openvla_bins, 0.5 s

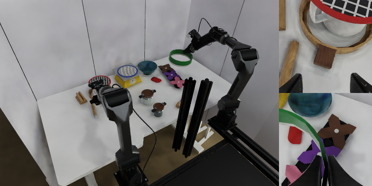R 291 -264 1242, -59 28 76, 56 -54 63, 6. L -215 33 1130, -22 17 96, 87 -41 27, 49. Camera 848, 0 -75 -66

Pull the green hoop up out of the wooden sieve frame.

128 128 128 128 128 128 0 131 119 119 176 115 80 139
